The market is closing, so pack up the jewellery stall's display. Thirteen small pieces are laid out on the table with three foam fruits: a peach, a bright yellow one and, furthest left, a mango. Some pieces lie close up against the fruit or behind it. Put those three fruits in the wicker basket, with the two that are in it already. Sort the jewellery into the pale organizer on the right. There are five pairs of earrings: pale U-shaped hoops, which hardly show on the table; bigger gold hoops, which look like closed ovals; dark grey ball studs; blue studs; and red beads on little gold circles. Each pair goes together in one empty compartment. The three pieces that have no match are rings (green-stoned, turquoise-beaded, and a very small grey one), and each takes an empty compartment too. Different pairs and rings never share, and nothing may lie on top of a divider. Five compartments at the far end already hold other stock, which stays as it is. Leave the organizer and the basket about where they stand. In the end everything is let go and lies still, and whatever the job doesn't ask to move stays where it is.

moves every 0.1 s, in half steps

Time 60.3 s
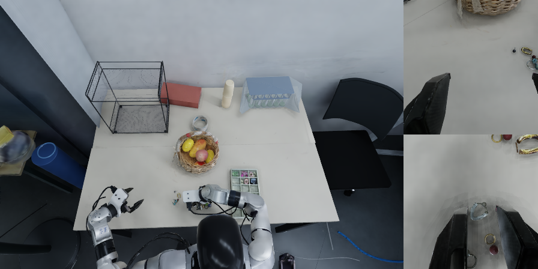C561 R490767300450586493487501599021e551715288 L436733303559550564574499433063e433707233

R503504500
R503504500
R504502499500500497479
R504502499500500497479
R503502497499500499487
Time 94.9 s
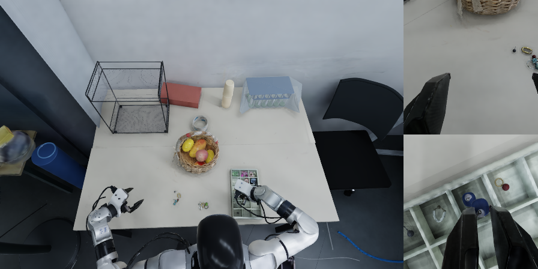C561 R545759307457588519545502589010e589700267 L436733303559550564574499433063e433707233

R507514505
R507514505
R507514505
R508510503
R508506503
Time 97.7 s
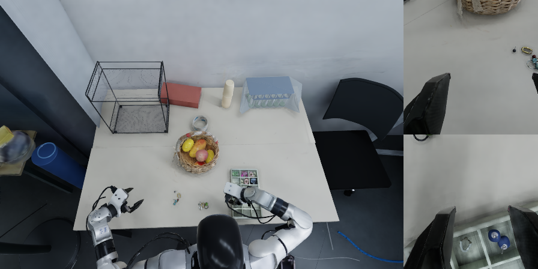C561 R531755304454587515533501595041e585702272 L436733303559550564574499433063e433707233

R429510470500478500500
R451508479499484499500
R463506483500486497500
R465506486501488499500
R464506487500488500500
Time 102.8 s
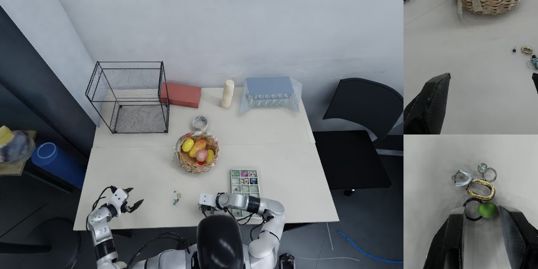C561 R507767297450587506513501599025e569715282 L436733303559550564574499433063e433707233

hold
hold
hold
hold
R504470499
R507438499501502499490
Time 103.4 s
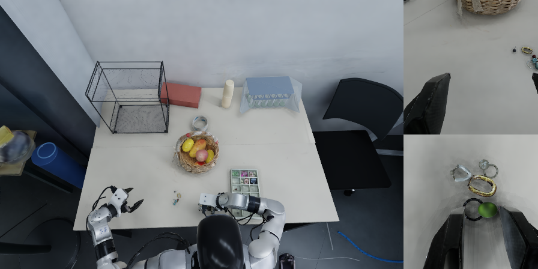C561 R509765296452588505514502599025e570715282 L436733303559550564574499433063e433707233

R528418501503516503490
R548416505504530507490
R569444505501540507490
R572466502501540507490
R572480505504542507490
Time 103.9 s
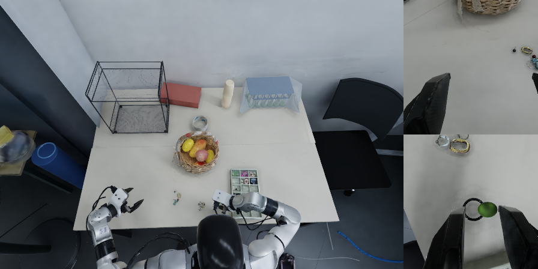C561 R521755297454588515535502594025e580710276 L436733303559550564574499433063e433707233

R569482507508542509490
R565482509508542509490
R570482512510544508490
R572482513510544508490
R570480517511544509490
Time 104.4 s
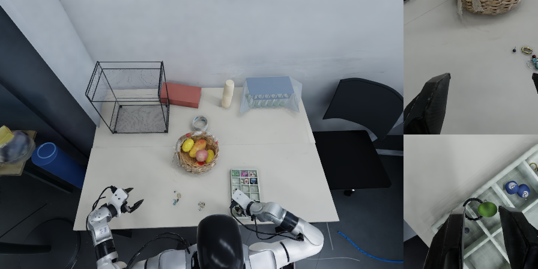C561 R542755295463587532567501574025e592700258 L436733303559550564574499433063e433707233

R563480521514540509490
R551482521512534508490
R536482524514526509490
R522494524512520508490
R512506522511514506490e506520489
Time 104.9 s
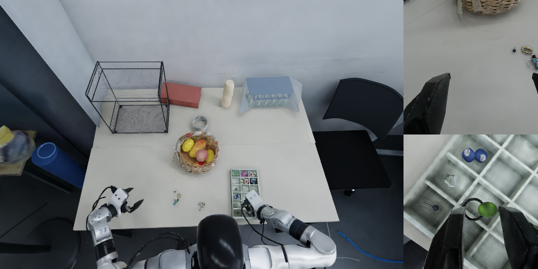C561 R553755296468585543582502557025e593688251 L436733303559550564574499433063e433707233

R509514516508510503490e509538489
R518516511503508497490
R515514511504504496490
R508516506
R506518503
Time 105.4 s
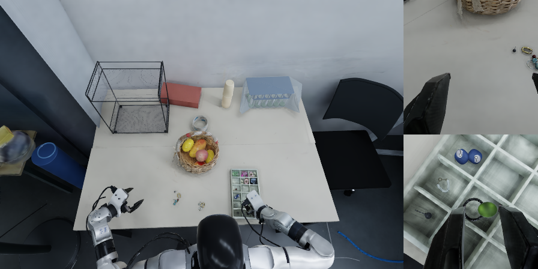C561 R553758297468583546584502554025e594694249 L436733303559550564574499433063e433707233

R506512503
R506510503
R506510503
R504508504
R506504503
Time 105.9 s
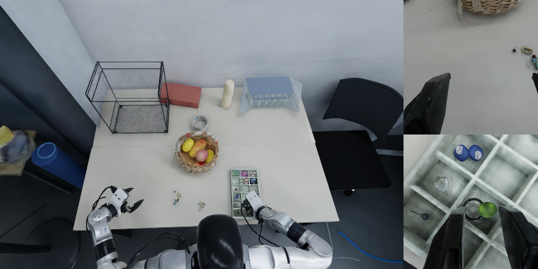C561 R553761297469583546584502554025e594698249 L436733303559550564574499433063e433707233

R506500503
R504500504
R504500504
R506500503
R504500502
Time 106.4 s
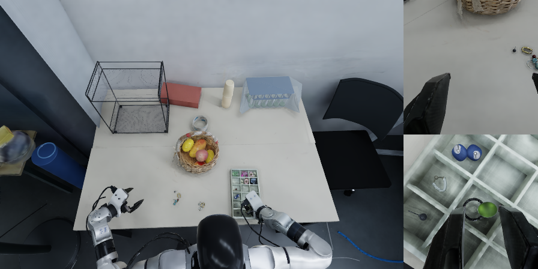C561 R554761297469583546584501554025e594698249 L436733303559550564574499433063e433707233

hold
hold
hold
R500498500500500500514
R500498500500500500507
hold
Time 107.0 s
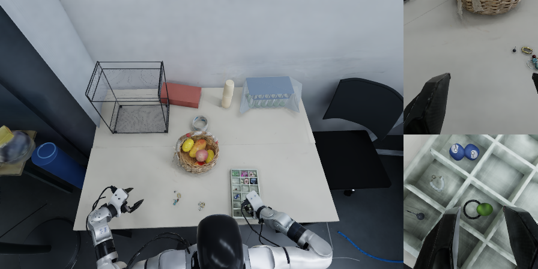C561 R554761298470583546584500554032e594697249 L436733303559550564574499433063e433707233

hold
hold
hold
R492476500499494499500
R486454499499488499500
R470456497496474498500
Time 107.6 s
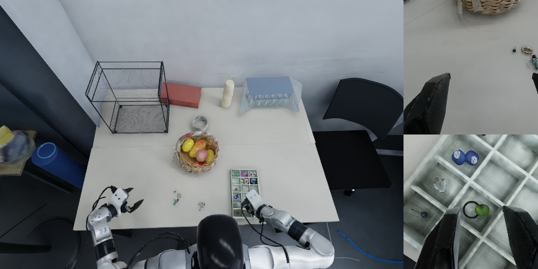C561 R553756298470584545581499558032e594694251 L436733303559550564574499433063e433707233

R455472498494464500500
R449492495493456498500
R460512483488454492500
R464518484489456491500
R466516490491456490500
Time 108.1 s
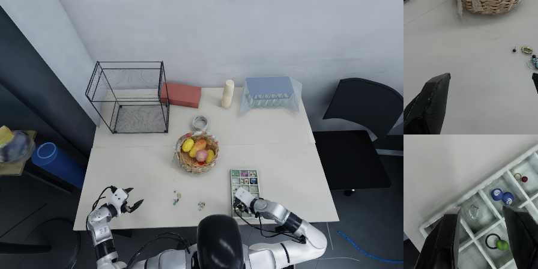C561 R542753299457584533561500579032e592700257 L436733303559550564574499433063e433707233

R466516490492456488500
R468516491494456487500
R464514493493456490500
R463512495495456488500
R463512495495456488500
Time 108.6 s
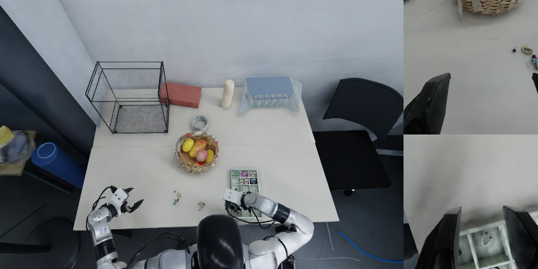C561 R532754298453587514530501596032e587705268 L436733303559550564574499433063e433707233

R465512497498456489500
R465512497498456489500
R462510500499456490500
R459508500500454492500
R459508500500454492500
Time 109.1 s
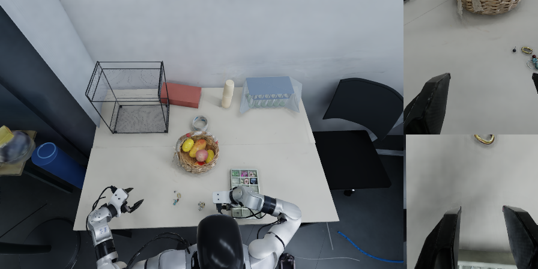C561 R522755297457590495492501600032e578706279 L436733303559550564574499433063e433707233

R457506501500454492500
R457506501503454492500
R459506502503454492500
R462504505506454492500
R463502507505458493500
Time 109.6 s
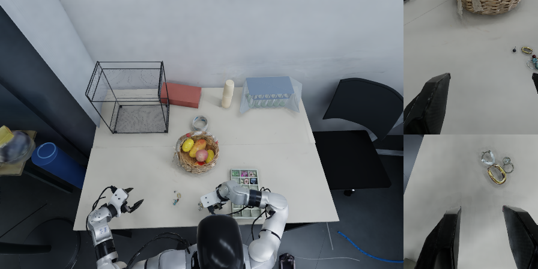C561 R512757296465592482459502591032e568705287 L436733303559550564574499433063e433707233

R466502507505462493500
R471500507506470495500
R483498508504480496500
R485496508506484497500
R484496506504484499500
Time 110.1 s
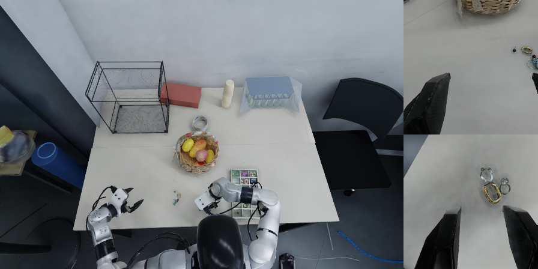C561 R508758296471593477444502583032e562704289 L436733303559550564574499433063e433707233

R478494506506482497500
R480496508506482497500
R480494508506482497500
R485496508504486499500
R490494507504490499500
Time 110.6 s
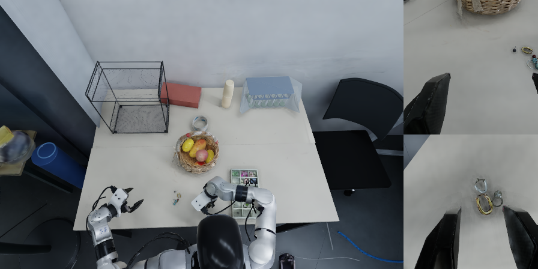C561 R504758296474593475434502575032e557704291 L436733303559550564574499433063e433707233

R494494505504494499500
R494492505
R494492505
R494492505
R495492507
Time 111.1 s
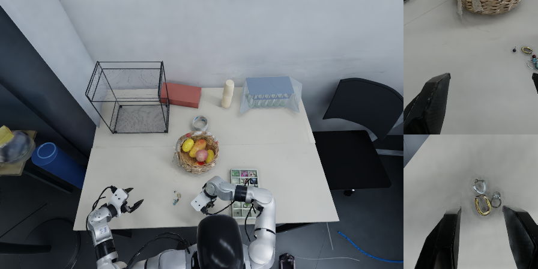C561 R504758296475594475433502574032e557704291 L436733303559550564574499433063e433707233

R497494506
R498496504
hold
hold
hold
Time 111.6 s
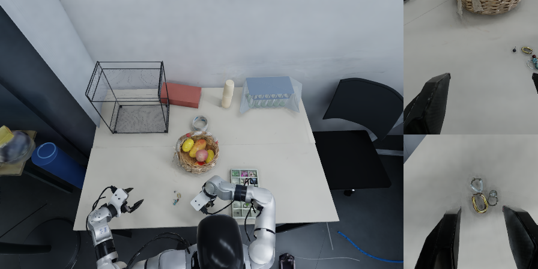C561 R504757297475594476433501574032e556703291 L436733303559550564574499433063e433707233

R492514491500500500488
R487526485500500500488
R485534484500502500493
R491530487
R495526491
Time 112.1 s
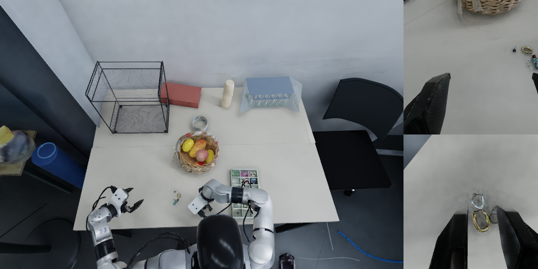C561 R501761294475594476432501573020e554706291 L436733303559550564574499433063e433707233

R499522496
R499522496
R499520496
R499516496
R500516497
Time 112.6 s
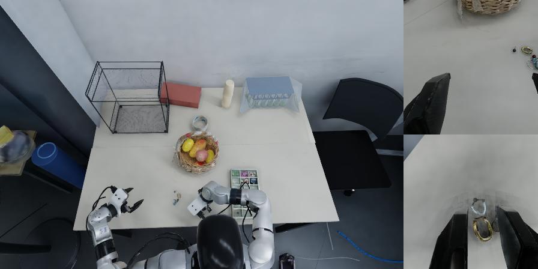C561 R500765294475594476432501574020e553708291 L436733303559550564574499433063e433707233

R500518497
R500514497
R500510497
R500506497
R502504496
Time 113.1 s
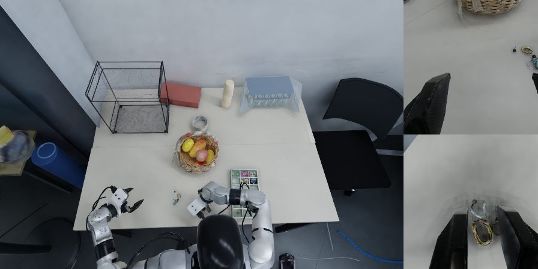C561 R500767294475594477432501574020e552709290 L436733303559550564574499433063e433707233

R502504496
R502504496
R502502496
R501502499
hold
hold
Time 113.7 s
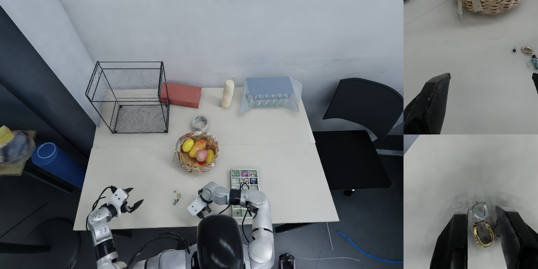C561 R500767293475594476432501574020e553709290 L436733303559550564574499433063e433707233

hold
R501502499500500500480
R501502499500502500480
R501502499499500499489
R501502499499500499489
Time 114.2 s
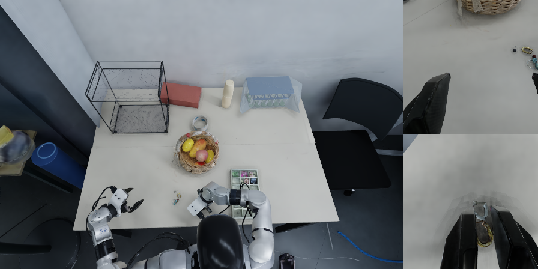C561 R500767294474594477432500574011e553709290 L436733303559550564574499433063e433707233

R501502499499500499489
hold
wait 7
R504470499
R507438499
R540418502499504501491
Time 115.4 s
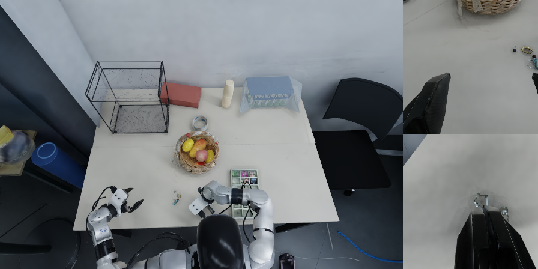C561 R503762294476594476433502575000e555706290 L436733303559550564574499433063e433707233

R563416507500508506500
R578446502500508506500
R571468500500504506500
R500500500500500500500
R500500500500500500500
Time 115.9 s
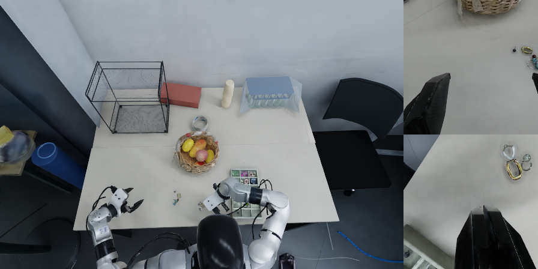C561 R517755295474594477439503579000e569700287 L436733303559550564574499433063e433707233

R494498503
R519492512504504502500
R493494498
R494494500
R494494503
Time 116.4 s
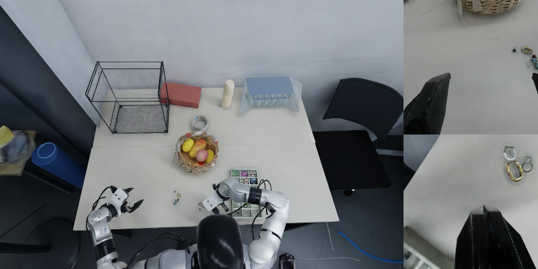C561 R517755295475594477439503579000e568701287 L436733303559550564574499433063e433707233

R496494504
R496494504
R497494503
R498496504
hold
hold
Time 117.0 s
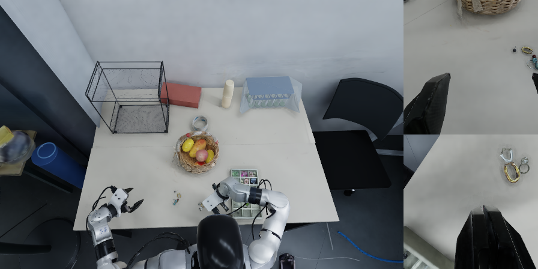C561 R516754295474594477439502579000e568701287 L436733303559550564574499433063e433707233

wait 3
R493502501500516500537
R486504502500532500537
R482506501500544500527
R485508498497546500508
R486508499497546500500
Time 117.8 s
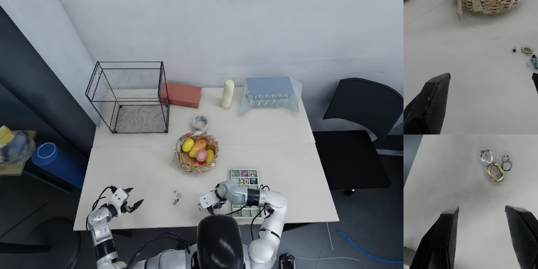C561 R513755297469594486460501592036e566703288 L436733303559550564574499433063e433707233

R487506501500546500500
R486506502500546500500
R489506502500544500500
R493504501499530499500
R494504503500532497500
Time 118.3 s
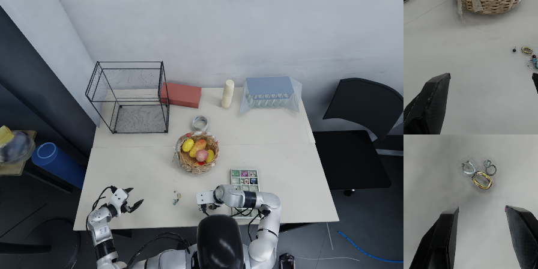C561 R510756297466594496489500599036e563709288 L436733303559550564574499433063e433707233

R491506502501534499500
R494506497499528499500
R503502503501516499500
R506502500
R503504494
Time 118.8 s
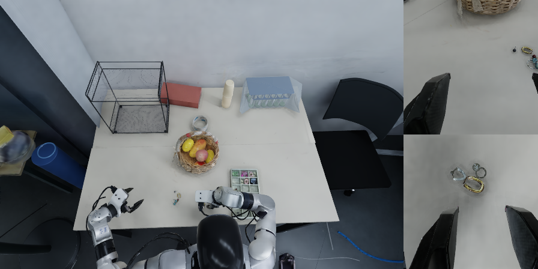C561 R508756298466594502504499600036e560714287 L436733303559550564574499433063e433707233

R502504493
R502504493
R500504494
R500502497
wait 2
R490516498497496500493
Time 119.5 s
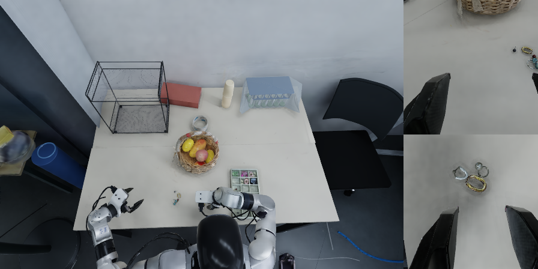C561 R508756297466594502503499600035e559714287 L436733303559550564574499433063e433707233

R482528498497494500493
R480532499497494497495
R484528504
R491526505500498497500
R493520507e498494504
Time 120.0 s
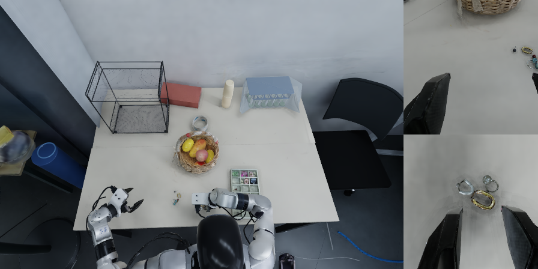C561 R505762297466594499500501600029e557715287 L436733303559550564574499433063e433707233

R496516504500498500500e501490504
R497514500
R498514504
R500512506
R500512503
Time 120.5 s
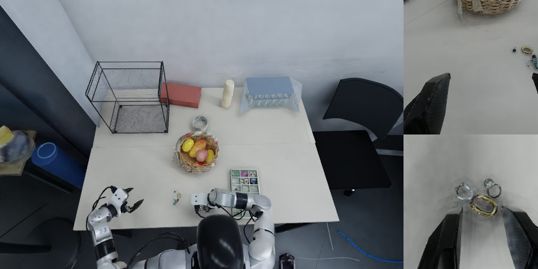C561 R504765297466594497499502600029e557715287 L436733303559550564574499433063e433707233

R500512503
R500510503
R501504504
R500502503
hold
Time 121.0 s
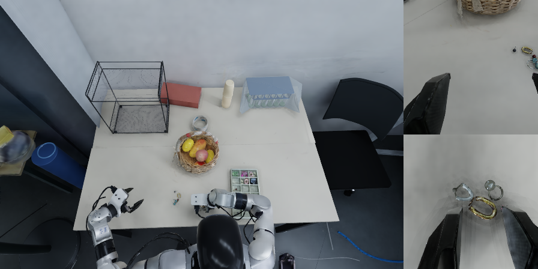C561 R504767297466594498498502600029e557715287 L436733303559550564574499433063e433707233

R503502503
R503502503
R503502503
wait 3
R501502501501500499471
R501502501501500499471
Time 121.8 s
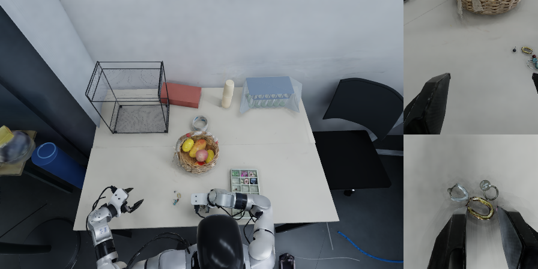C561 R504767298466594499499501600022e557715287 L436733303559550564574499433063e433707233

R502500496499498499479
R502500496499500499479
R502500496499500499479
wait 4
R500472500
R501442501
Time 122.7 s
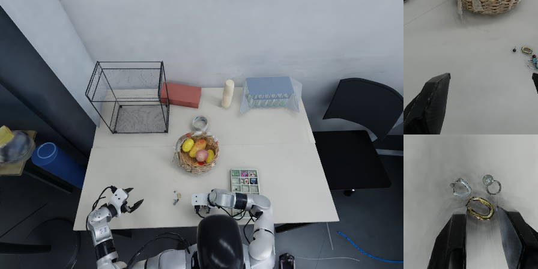C561 R505765297468595498499502600022e558714287 L436733303558550564574499433063e433707233

R523420522501500504490
R545416540503504506490
R563446551501506504490
R552468545500502508490
R553488549501502507490
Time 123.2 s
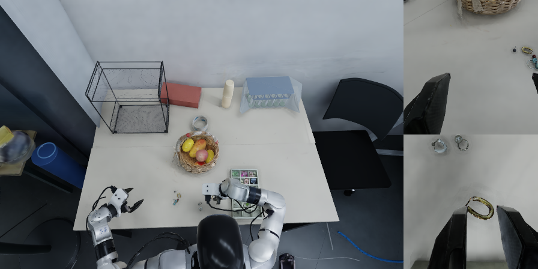C561 R517754305467594498504504600022e567704287 L436733303558550564574499433063e433707233

R553492552505504506490
R557492556507504505490
R558492555507504505490
R563494557504504504490
R563494557504504504490
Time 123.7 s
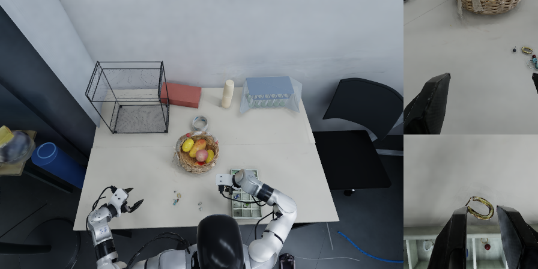C561 R529754314465594500508503600022e574700284 L436733303558550564574499433063e433707233

R565492557506506503490
R563498551504506502490
R556500546504504502490
R548502543
R535500533504502502490
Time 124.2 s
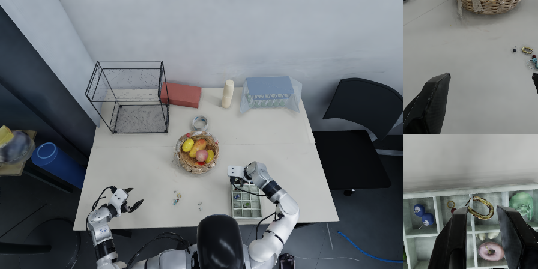C561 R542755323464593501512503599022e576700282 L436733303558550564574499433063e433707233

R520508522
R513514515
R508516512
R508512512
R504510510
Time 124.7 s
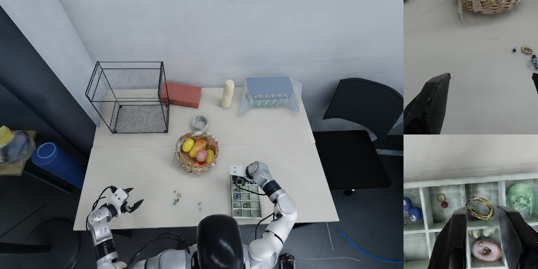C561 R544759325463593501512504599022e575703283 L436733303558550564574499433063e433707233

R501510510
R500510508
R501508507
R501506507
R501500507
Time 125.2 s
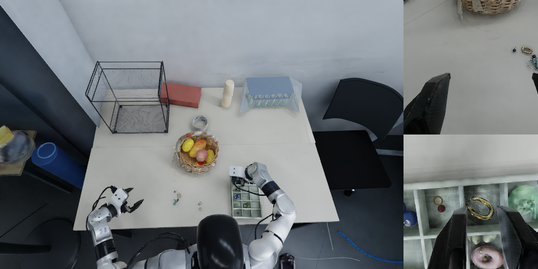C561 R544761325463593501512503599022e574704283 L436733303558550564574499433063e433707233

R503500506
R503500506
R503500506
R503500506
R503500506
R503500503
hold
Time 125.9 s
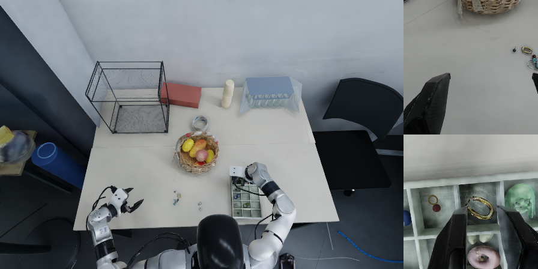C561 R544762325463593503513502599022e574704283 L436733303558550564574499433063e433707233

R499496501
R501496501
hold
hold
R500498503501502501514
R499498501501500501506
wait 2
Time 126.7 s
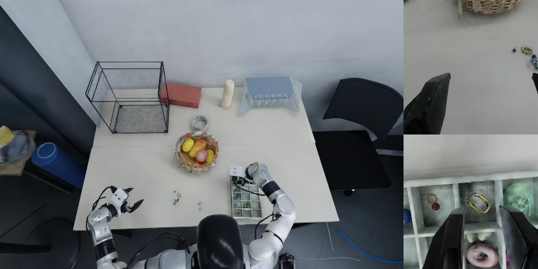C561 R545761326463593503512502599026e575704283 L436733303558550564574499433063e433707233

hold
hold
R494478497
R489454494500496500500
R464456479500488503500
R438472465500478508500
